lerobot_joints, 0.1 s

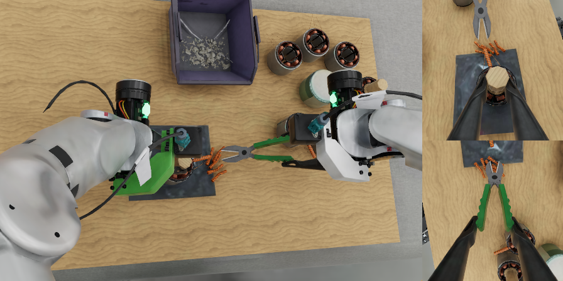R joints -89 -49 114 -4 63 25 26, 266 -120 108, 3 40 -91, 100 -7 0, 34. L joints -78 22 -122 28 -54 -29 -20, 260 17 73, -9 -79 -60, -99 11 0, 18. Camera 161 202 712, 18 -33 -93, -10 -94 32
{"right_j1.pos": -88.9, "right_j2.pos": -49.5, "right_j3.pos": 114.2, "right_j4.pos": -4.1, "right_j5.pos": 62.7, "right_j6.pos": 25.1, "right_j7.pos": 26.2, "right_grip.pos": 83, "left_j1.pos": -77.9, "left_j2.pos": 22.2, "left_j3.pos": -121.7, "left_j4.pos": 27.7, "left_j5.pos": -53.9, "left_j6.pos": -29.0, "left_j7.pos": -20.0, "left_grip.pos": 45}

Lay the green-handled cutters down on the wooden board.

{"right_j1.pos": -85.4, "right_j2.pos": -54.4, "right_j3.pos": 114.1, "right_j4.pos": -6.9, "right_j5.pos": 61.2, "right_j6.pos": 20.5, "right_j7.pos": 21.3, "right_grip.pos": 76, "left_j1.pos": -77.6, "left_j2.pos": 22.2, "left_j3.pos": -122.0, "left_j4.pos": 27.8, "left_j5.pos": -53.8, "left_j6.pos": -28.8, "left_j7.pos": -19.7, "left_grip.pos": 16}
